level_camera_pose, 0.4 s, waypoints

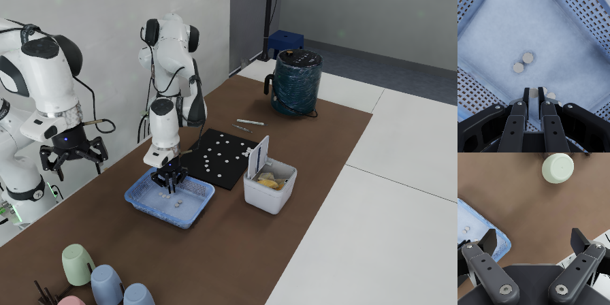R -374 622 689, 0 100 0, -95 0 -30, 88. L -193 891 923, 0 100 0, -95 0 -30, 13. Camera 943, 1 62 79, 100 -1 0
R406655422500600500405500470088 L452723481500600500405500470013

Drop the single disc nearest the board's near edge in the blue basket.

L452720481500600500405500470034
